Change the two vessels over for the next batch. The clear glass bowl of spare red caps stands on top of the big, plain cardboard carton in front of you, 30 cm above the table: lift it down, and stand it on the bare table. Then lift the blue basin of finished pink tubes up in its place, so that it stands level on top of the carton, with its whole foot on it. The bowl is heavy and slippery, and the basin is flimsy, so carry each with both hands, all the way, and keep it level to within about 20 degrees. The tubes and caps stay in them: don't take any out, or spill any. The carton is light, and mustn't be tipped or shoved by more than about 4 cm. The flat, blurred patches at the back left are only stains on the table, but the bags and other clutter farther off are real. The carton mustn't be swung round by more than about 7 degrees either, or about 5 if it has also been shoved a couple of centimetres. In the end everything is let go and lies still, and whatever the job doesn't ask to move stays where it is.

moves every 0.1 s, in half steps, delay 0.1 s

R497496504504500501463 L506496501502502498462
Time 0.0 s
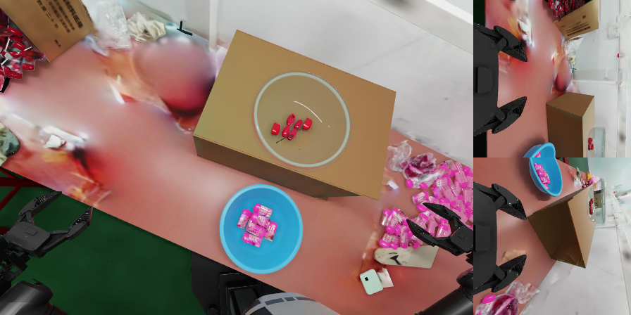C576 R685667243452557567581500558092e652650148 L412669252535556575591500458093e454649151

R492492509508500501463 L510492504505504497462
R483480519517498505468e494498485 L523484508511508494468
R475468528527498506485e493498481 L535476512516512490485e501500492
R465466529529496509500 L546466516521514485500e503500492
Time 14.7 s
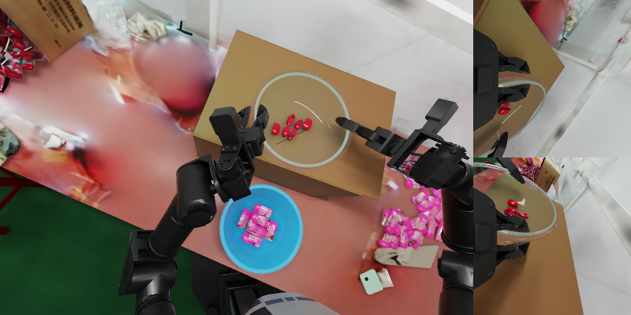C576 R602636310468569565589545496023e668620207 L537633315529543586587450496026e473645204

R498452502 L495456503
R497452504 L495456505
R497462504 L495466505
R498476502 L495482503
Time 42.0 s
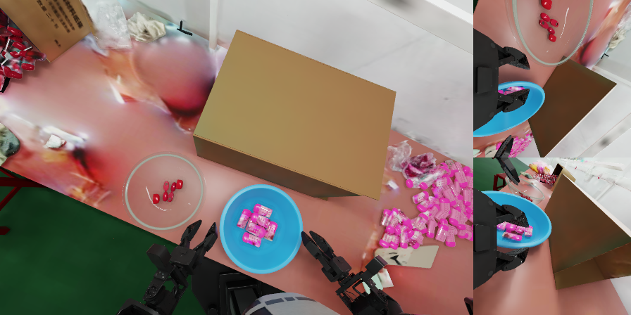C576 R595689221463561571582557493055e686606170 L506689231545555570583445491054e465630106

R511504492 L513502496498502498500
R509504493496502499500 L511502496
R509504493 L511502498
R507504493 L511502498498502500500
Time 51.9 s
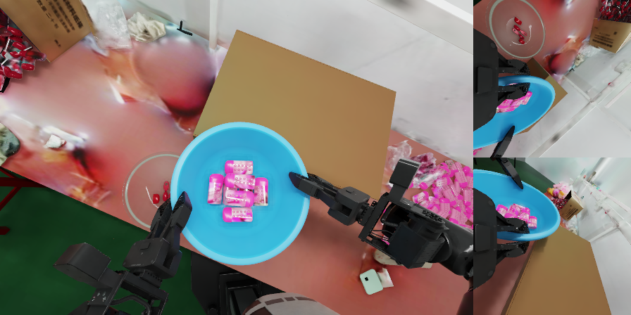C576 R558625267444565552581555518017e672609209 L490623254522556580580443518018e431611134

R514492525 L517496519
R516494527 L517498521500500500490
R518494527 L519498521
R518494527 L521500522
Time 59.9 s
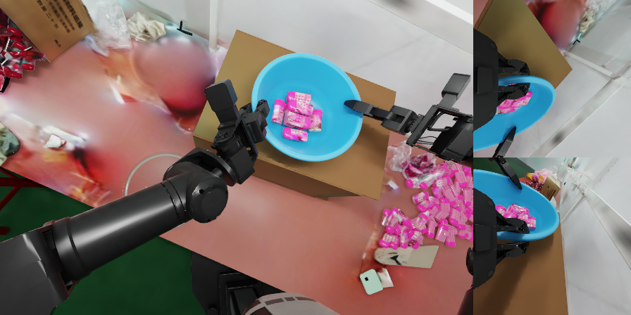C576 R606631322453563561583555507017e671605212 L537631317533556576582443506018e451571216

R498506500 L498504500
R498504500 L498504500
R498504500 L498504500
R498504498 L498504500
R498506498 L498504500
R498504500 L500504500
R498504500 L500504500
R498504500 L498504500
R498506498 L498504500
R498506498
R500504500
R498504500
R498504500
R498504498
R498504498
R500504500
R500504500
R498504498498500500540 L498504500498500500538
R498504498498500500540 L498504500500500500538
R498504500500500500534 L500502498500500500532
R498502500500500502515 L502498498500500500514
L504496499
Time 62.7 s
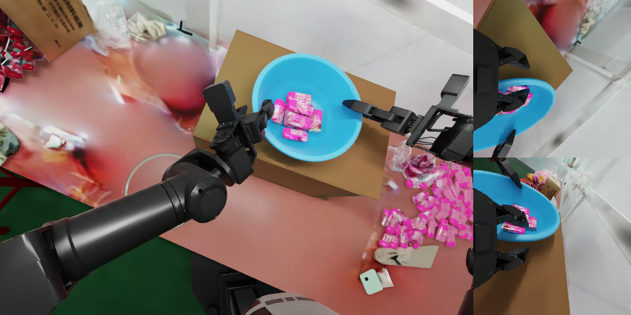C576 R606631321452564560583556506055e672604212 L536631317532557576582444507054e450570215

R551422486502500498538 L458424473502500500538
R563408484502502500529 L446410469502498498529
R568412479502502500512 L443410462502500498512
R571420475 L438416460
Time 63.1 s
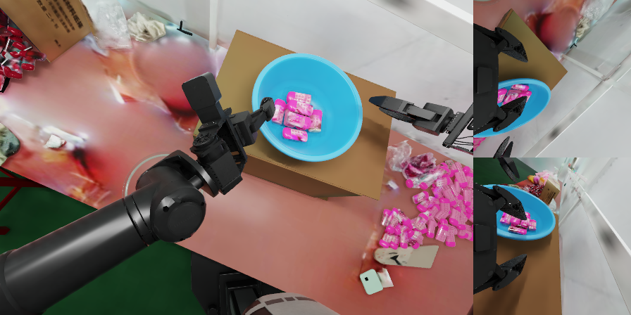C576 R618615316452564560583555507093e675597209 L525616310532557575583444507093e441567204

R572428471 L438422460
R554448478 L454444468
R536466488 L471462481
R515486494 L490484488
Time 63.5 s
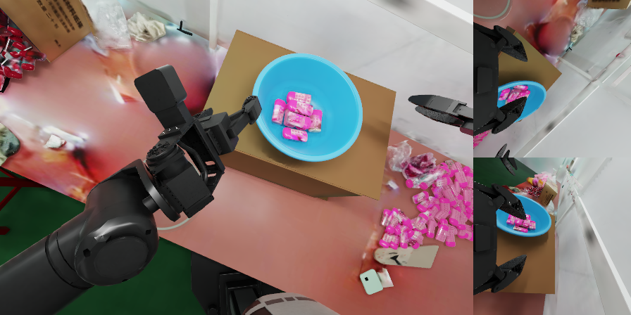C576 R628605312452564561583555507093e677592207 L516605304532556576582444507093e434567194

R508494499 L497490495
L500496498
L500496498
L500496498
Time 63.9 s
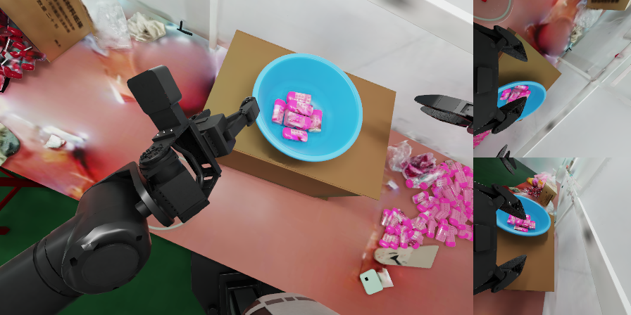C576 R630604312453564561583555507093e677591206 L515604303532556576582444507093e433567192

L500496498
L502496498
L502496498
hold
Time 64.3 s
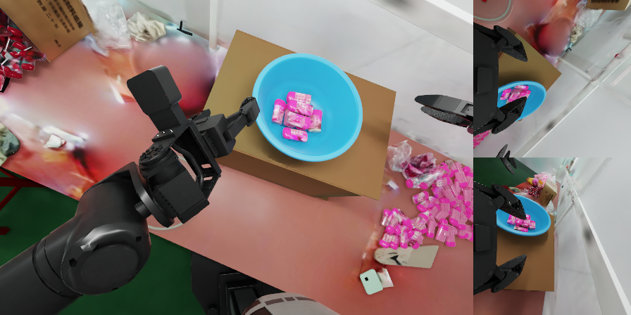C576 R630604311453564561583555507093e677591206 L515604303532556576582444507093e433567192

hold
hold
hold
hold
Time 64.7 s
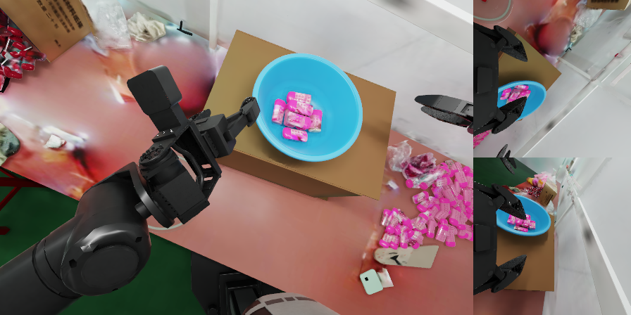C576 R630604311453564561583555507093e677591206 L515604303532556576582444507093e433567192

hold
hold
hold
hold
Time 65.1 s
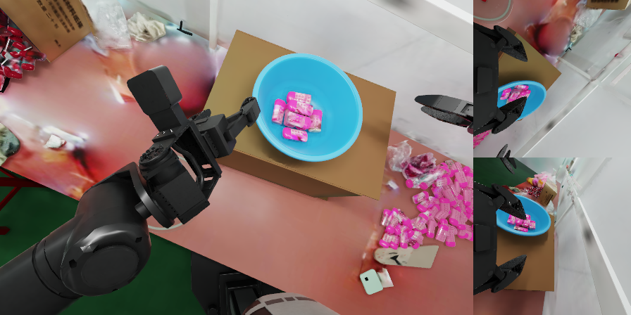C576 R630604311453564561583555507093e677591206 L515604303532556576582444507093e433567192

done
